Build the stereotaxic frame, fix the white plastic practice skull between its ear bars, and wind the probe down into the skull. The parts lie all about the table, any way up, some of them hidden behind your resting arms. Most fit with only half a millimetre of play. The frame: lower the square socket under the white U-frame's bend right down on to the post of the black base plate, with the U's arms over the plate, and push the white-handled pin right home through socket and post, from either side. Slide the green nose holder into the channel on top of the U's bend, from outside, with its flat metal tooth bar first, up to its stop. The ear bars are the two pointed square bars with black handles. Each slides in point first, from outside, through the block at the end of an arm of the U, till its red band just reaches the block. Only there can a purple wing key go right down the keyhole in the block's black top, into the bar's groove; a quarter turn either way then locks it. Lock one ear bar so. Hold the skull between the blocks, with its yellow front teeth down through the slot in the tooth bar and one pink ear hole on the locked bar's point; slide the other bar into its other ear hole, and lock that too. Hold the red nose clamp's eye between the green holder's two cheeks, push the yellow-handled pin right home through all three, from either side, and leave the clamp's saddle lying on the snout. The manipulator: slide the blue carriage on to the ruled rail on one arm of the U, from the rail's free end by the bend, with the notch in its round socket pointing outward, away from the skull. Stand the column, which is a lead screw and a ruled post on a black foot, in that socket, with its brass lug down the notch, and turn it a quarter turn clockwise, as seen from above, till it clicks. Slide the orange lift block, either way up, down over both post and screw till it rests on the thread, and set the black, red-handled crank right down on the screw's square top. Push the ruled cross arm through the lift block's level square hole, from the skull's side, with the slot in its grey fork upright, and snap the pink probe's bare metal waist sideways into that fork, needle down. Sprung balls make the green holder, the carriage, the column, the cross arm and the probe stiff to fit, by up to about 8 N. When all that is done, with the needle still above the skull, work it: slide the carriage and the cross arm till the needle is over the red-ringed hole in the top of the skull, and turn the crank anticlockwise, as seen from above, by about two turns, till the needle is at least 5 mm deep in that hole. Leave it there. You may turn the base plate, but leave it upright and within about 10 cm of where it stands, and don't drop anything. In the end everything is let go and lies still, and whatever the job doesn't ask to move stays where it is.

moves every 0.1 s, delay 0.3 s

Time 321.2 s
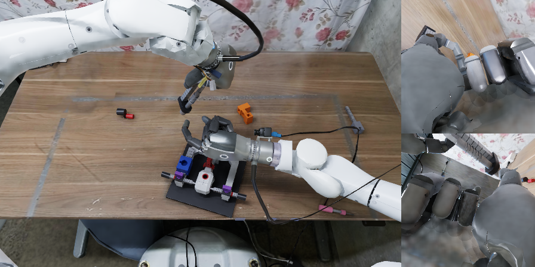C557 R497655359451496587580537547043e614624273 L495637375447567553583529547014e413573313

R499502497
R499502498
R500502498
R500502498
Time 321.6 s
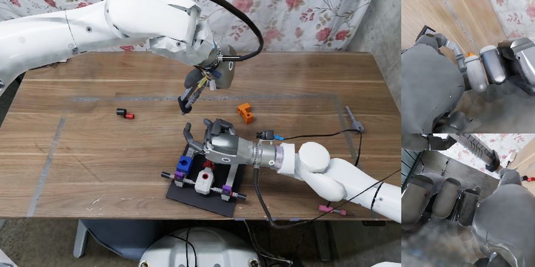C557 R497656358451496587580537547043e615623272 L495637375447567553583529547014e413573313

R500502499
R499501499
hold
hold
hold
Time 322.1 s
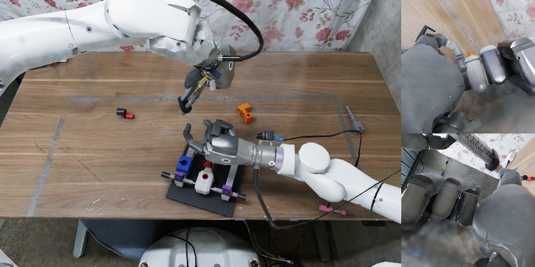C557 R497656357450496587580537547043e616622271 L495637375447567553583529547014e413573313

R507500501493502503500
R515499501485504505500
R519500501483504504500
R517498499483504505500
R516496501484504505500 L496507494501494496490
R516497501484503505500 L492515487502488492490
R517496501484504505500 L488522481502486492490
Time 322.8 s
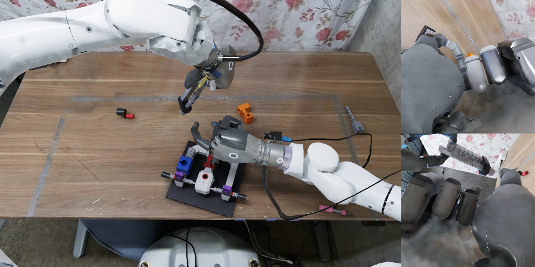C557 R504656358456514589579553531043e619617269 L495637375447567553583529547014e412574313

R518496502484504505500 L489523479501486492490
R517495502484504505500 L489523479501487491490
R517495502484504504500 L489523480501487491490
R517495502484504505500 L489523479501486491490
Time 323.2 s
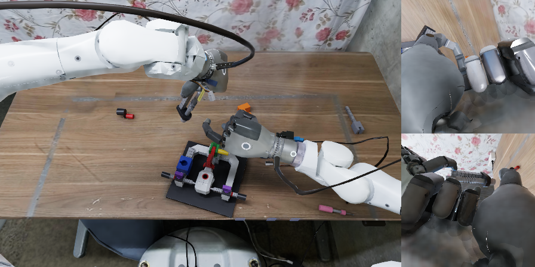C557 R512656359460533585576565511043e622610266 L492642371446571545575517564014e405580310

R517495502484504505500 L490523479501486491490
R518496502484504505500 L489524479501486491490
R520495503482504505500 L489524479501486492490
R523493505482505505500 L489524478500486492490
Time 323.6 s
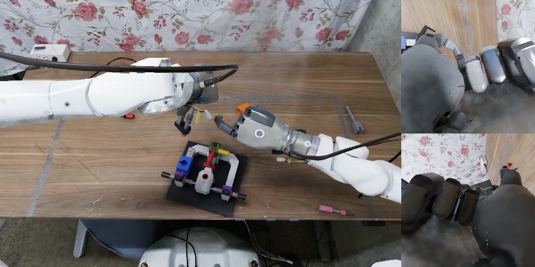C557 R518656359462550577571570490043e624605262 L488650365448577536561504579014e398590306

R523492505483505505500 L490524478500486491490
R521493505484505505500 L489524479500486491490
R520495505484505505500 L489525478500486491490
R520496504484504504500 L492523483500491494490
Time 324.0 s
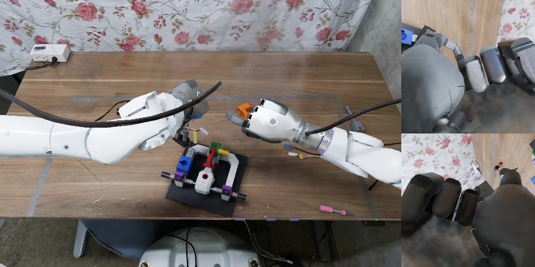C557 R526655360461567564564569466043e624605258 L483657359451583529543494590014e395599302

R521497504484504504500 L496521488498496497490e501506499
R521496505484505505500e499506498 L498518495e502500501
R521497504484505505500e499510499 L500515499
R520496504484505505500 L499510499
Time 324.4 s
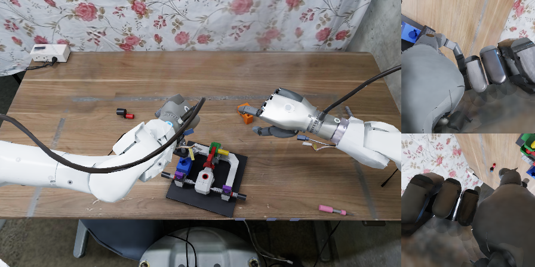C557 R533654361460578548556562446043e624604256 L480666353456587522529490595014e395607300

R520496505484505505500 L499505498
R521497505484504505500e498511504
R521499504483504505500e497516504
R520497505483505505500 Le502492504
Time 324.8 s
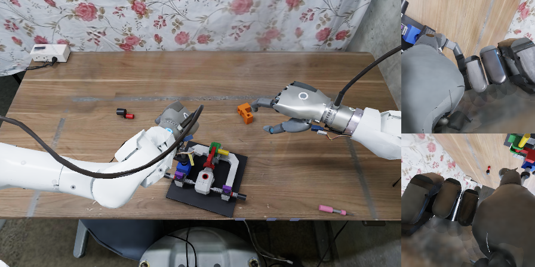C557 R541653362456585530548550428043e624606257 L480669353456587522529490595014e395607301

R520496505484505505500 Le502491504
R520498504484505505500e497512505
R521500504483505504500e496516505
R520496505484505505500
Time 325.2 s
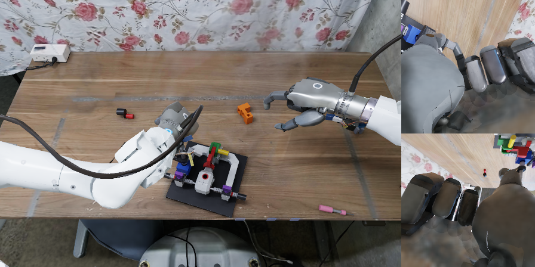C557 R548653362451586511539533414043e623610259 L480669353456587522529491595014e395606301

R521495506484505505500
R520499504483505505500
R520499504483505505500e494515508 Le503491505
R518498505485505505500e493517507 Le503490505
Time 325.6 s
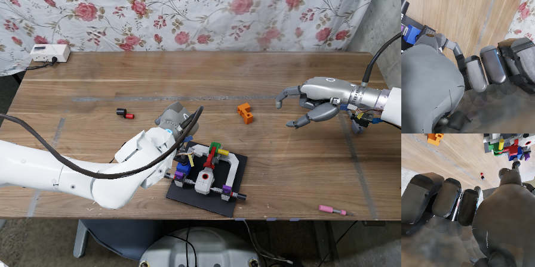C557 R556652363445583492532512406043e622614261 L480669352456587522529491595014e396605301

R515495506488505505500
R514494506491504503500
R508497503495502502500
R505498502496502502500e496509504
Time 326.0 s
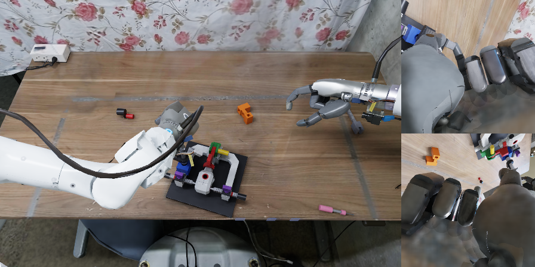C557 R563653364439576477526492404043e620617264 L480669353456587522529490595014e396603302

R506498502494502502500e495510505
R508496503494502503500 Le503491504
R509494504494502503500 Le503490505
R508497504494502502500
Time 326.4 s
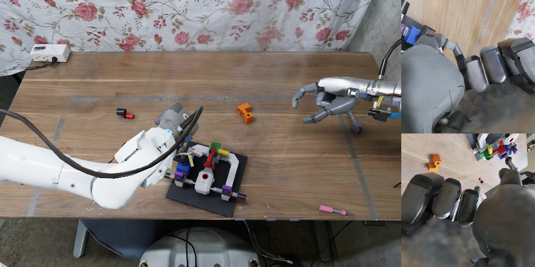C557 R565653364437572472524484404043e619618266 L480669352456587522529491595014e396603303

R505498503496502501500
R502498502
R500498501
R500498501
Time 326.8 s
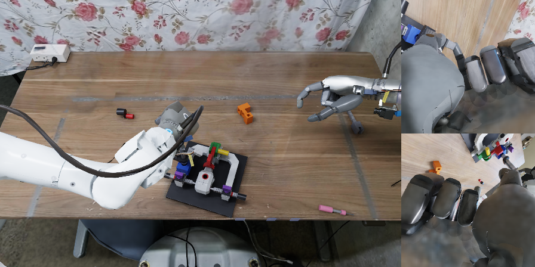C557 R568652365434568468522477405043e618619267 L480669353456587522529491595014e397601303

R500498501
hold
hold
hold
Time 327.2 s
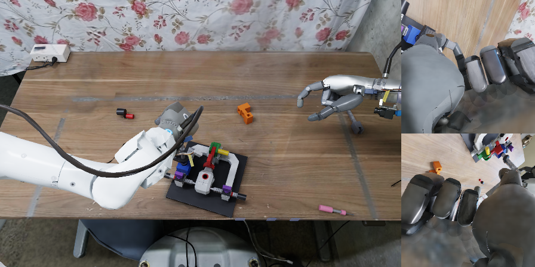C557 R568652365434568468522477405043e618619267 L480669352456587522529491595014e397601303

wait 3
L500501500501501500490
L500502500501502499490
L499503500
L499504499
L500503499
L499503500
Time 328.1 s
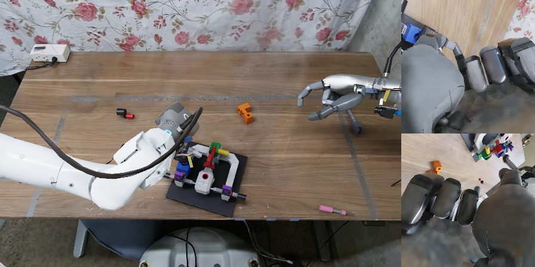C557 R568652365434568468522477405043e618619267 L480670353457587524531489595014e396601303

L499503501
L499504501
L499504501
L499503500
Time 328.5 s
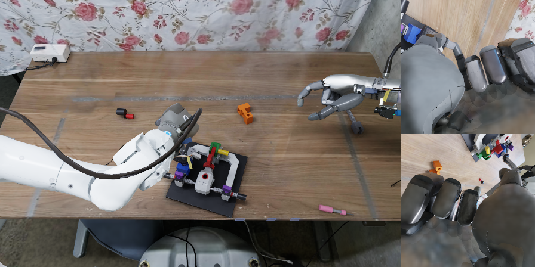C557 R568652365434568468522477405043e618619267 L480670352457587524531490595014e396601303

L500502500e503498503
Le503498503
hold
hold
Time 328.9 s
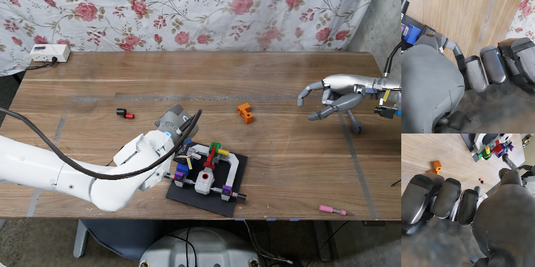C557 R568652365434568468522477405043e618619267 L480671352457587523531490595014e396601303

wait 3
L500503500
L500506500
L500507500
L500507500
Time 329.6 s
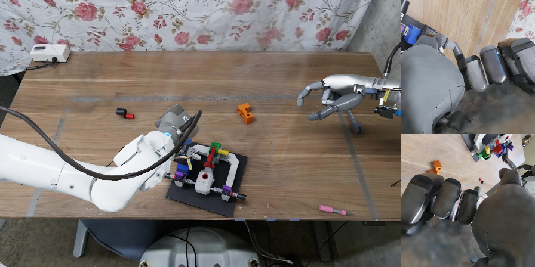C557 R568652365434568468522477405043e618619267 L480672352457587524531489595014e396601303

L500505500
L500504500
L500503500
L500503500
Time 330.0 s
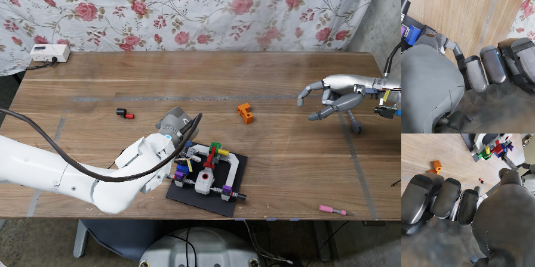C557 R568652365434568468522477405043e618619267 L480674352457587524531489595014e397602303

L500502500
L500502500
hold
hold
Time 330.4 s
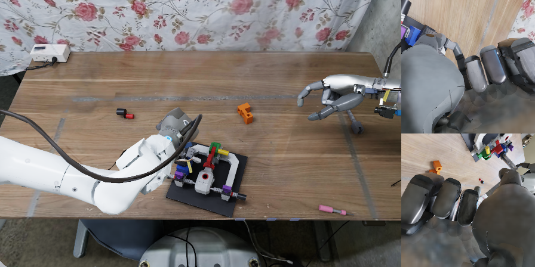C557 R568652365434568468522477405043e618619267 L480675353457587524531490595014e396603303

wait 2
L501500501501507500490
L501500503501515500490
L500500503500518501490
L500500503500518501490
L500500503500519501490
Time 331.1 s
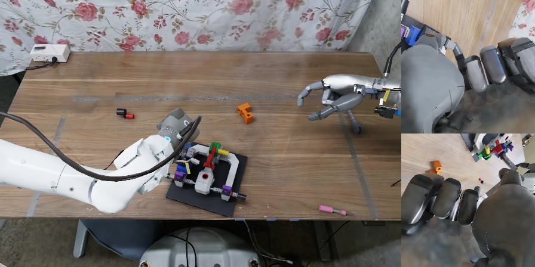C557 R568652365434568468522477405043e618619267 L481675353460587529541488591014e393601300

L499501503500518500490
L499501504500518500490
L499501504500518501490
L499501503500518501490
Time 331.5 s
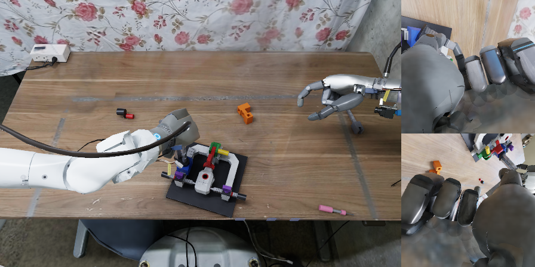C557 R568652365434568468522477405043e618619267 L482675354469587539564488576014e385596292

L500501503500518501490
L500501504500518501490
L500501503500518501490
L500501503500518501490e503497505
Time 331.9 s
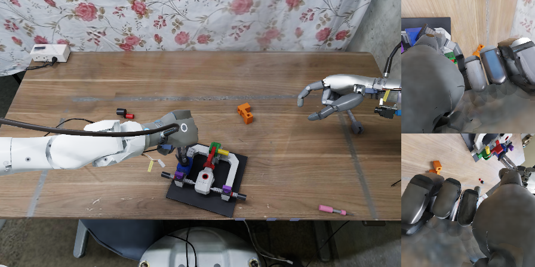C557 R568652365434568468522477405043e618619267 L483675355481586547582488556014e382591289

L501501503500518501490e505498508
L502501503500518500490
L502501503500518500490
L501501503500518501490
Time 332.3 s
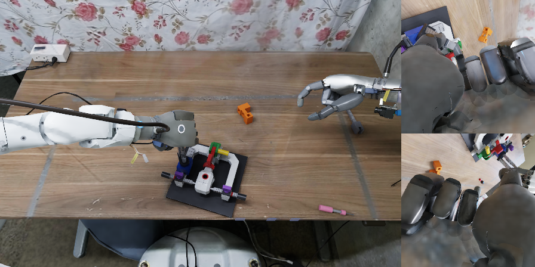C557 R568652365434568468522477405043e618619267 L484675356494586551594488532014e384588291

L502500502500518501490
L502500502500518501490
L502500502500518501490
L503500502500518501490
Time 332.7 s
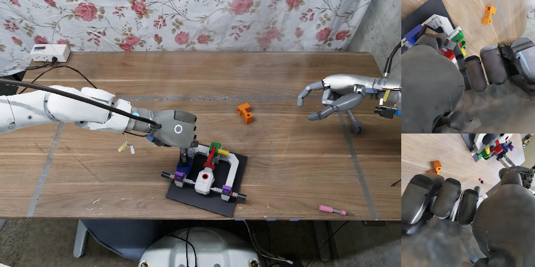C557 R568652365434568468522477405043e618619267 L486675356508586551599488505014e388587297

L503501501500518500490
L503500501500518500490
L503500501500517500490
L501500501500509501490
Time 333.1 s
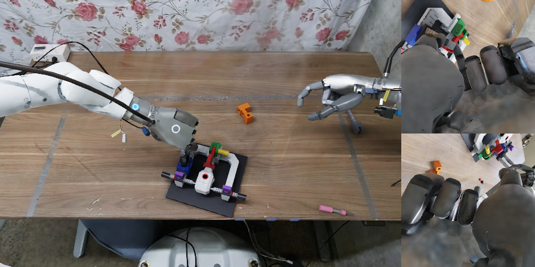C557 R568652365434568468522477405043e618619267 L487675356521585548597489477014e395585303

L500500501
L500500500
hold
Le499504499
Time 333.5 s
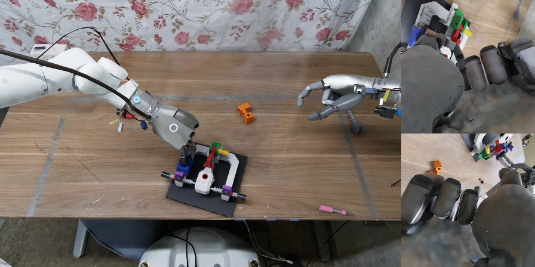C557 R568652365434568468522477405043e618619267 L488675356528585544592489463014e400584308

L500500500500500500517
L500500500500500499517
L500500500500500500513
Le501497501
hold
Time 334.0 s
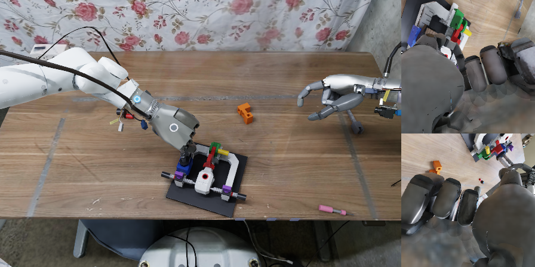C557 R568652365434568468522477405043e618619267 L488675356528585544592489463024e400585308

hold
hold
L499493498
L498486496
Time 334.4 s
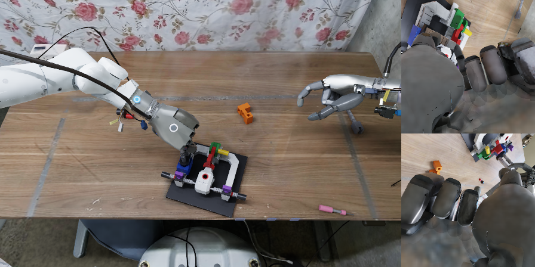C557 R568652365434568468522477405043e618619267 L488675356527586544592490463026e400584307

L495469492
L492456488
L495469493
L499489498
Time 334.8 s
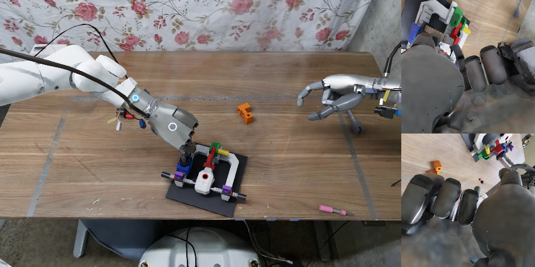C557 R568652365434568468522477405043e618619267 L487670354527586543592489463026e399582306

hold
hold
hold
hold
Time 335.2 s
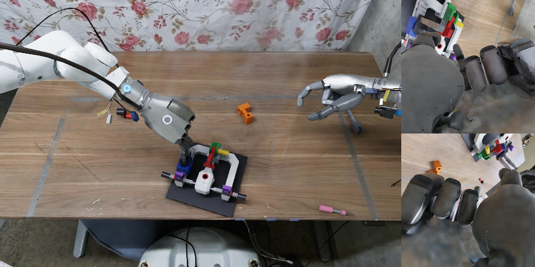C557 R568652365434568468522477405043e618619267 L486662353528585544592489463026e396577303

hold
hold
L513497509503495500514
L525495518506490500514
L527493516506491500507
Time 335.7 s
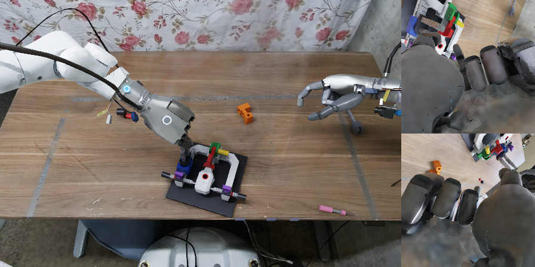C557 R568652365434568468522477405043e618619267 L485662352527586544592489463026e396577303

L527500515505491500500
L529505518506490501500
L527507514505491501500
L527508514505491500500
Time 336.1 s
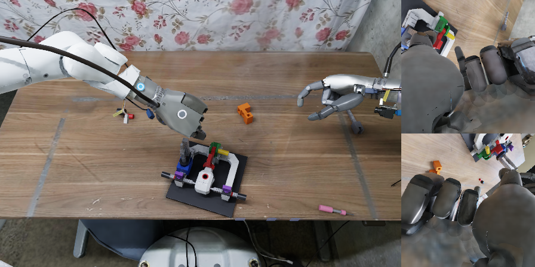C557 R568652365434568468522477405043e618619267 L495661360519582554597492477039e398578305

L528512517506490500500
L528513515505491501500
L528515513505491500500
L528517516505490500500e519522511
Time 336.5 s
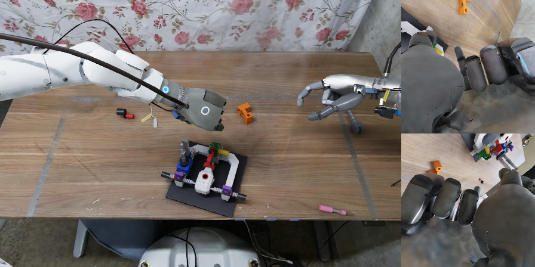C557 R568652365434568468522477405043e618619267 L505664368509577563600495492039e403581309

L527520515505490500500
L528520515505491500500
L527521516505491500500
L526523516505491500500
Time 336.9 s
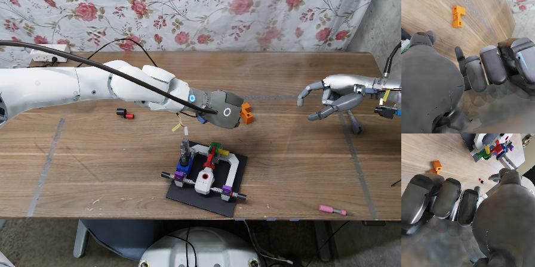C557 R568652365434568468522477405043e618619267 L515671375498572569600497506039e410588313

L515515509502495500500
L515516508502495500500
L519520515504492501500
L524527513504491501500
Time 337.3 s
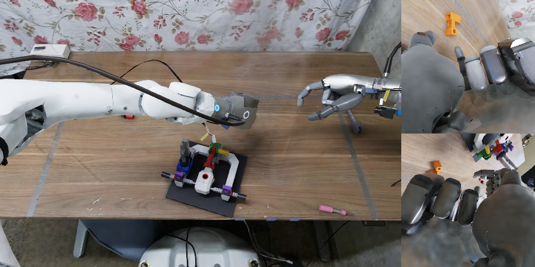C557 R568652365434568468522477405043e618619267 L524679380490568573599497516039e421596317

L514517507502495500500
L512518508502495500500
L517523514504492500500
L520528511504492500500
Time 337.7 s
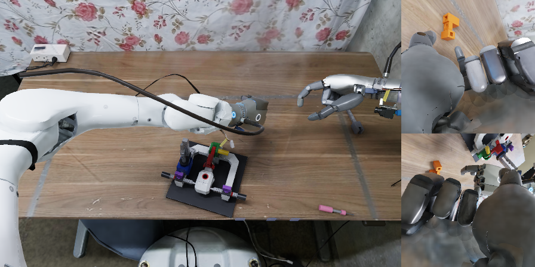C557 R568652365434568468522477405043e618619267 L531686385482564575597497526039e431604318

L512520506502495501500
L507516507502496501500
L508514508502497500500
L508517504501497500500
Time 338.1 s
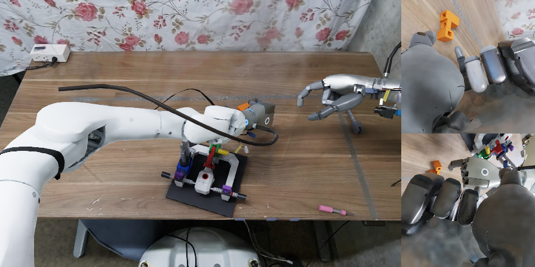C557 R568652365434568468522477405043e618619267 L537695390475560576594496535039e440611317

L506514504501497500500
L505510504
L504508503501498500500
L504507503
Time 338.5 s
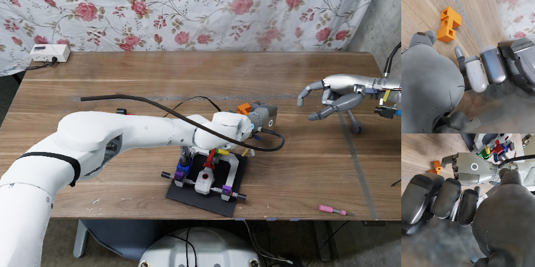C557 R568652365434568468522477405043e618619267 L540700392471558576592495538039e446615316

L505508501501499500500
L504508502
L504508501501498500500
L502504501
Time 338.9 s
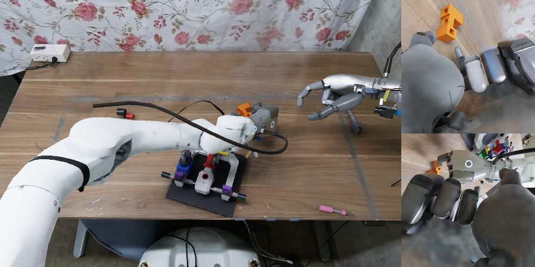C557 R568652365434568468522477405043e618619267 L541702394470557576591495540039e450618314

L502502499
hold
hold
hold
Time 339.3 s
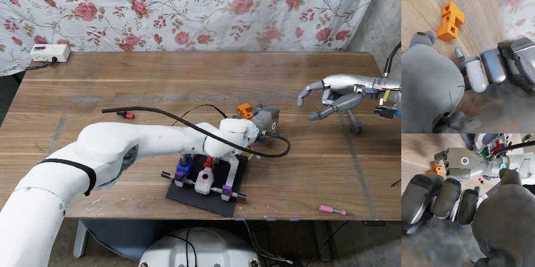C557 R568652365434568468522477405043e618619267 L542704394468557576591494542039e453619313

L502504509
L502507516
L500507516
L499506513
L500506511
L499505510
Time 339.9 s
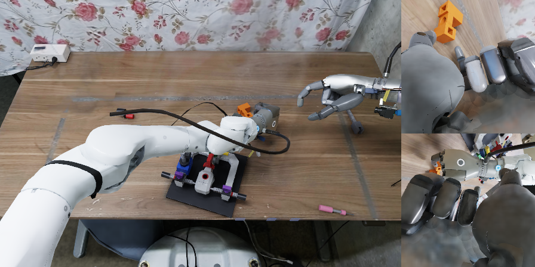C557 R568652365434568468522477405043e618619267 L542706398469556576591494542039e457620312

L499503507
L499504505
L500505504
L499505503
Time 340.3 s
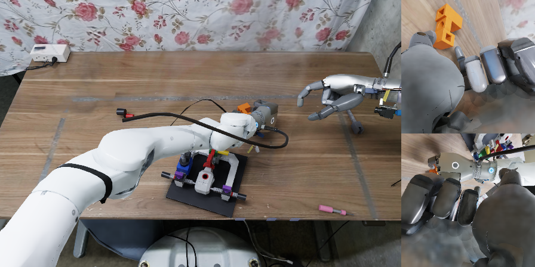C557 R568652365434568468522477405043e618619267 L542708402468556576591494542039e462622310

L498505504
L498506503
L499505502
L499503500
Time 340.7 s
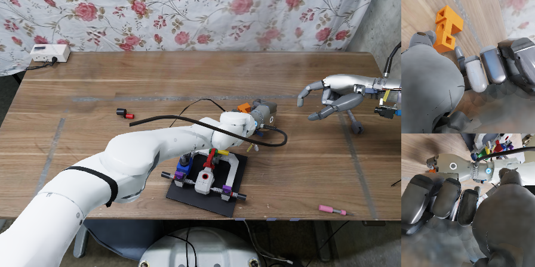C557 R568652365434568468522477405043e618619267 L542709404469557576591494542039e465622308

L500501500500500501460
L500500500500500501460
L500500499500500500480
L500500499500501500480
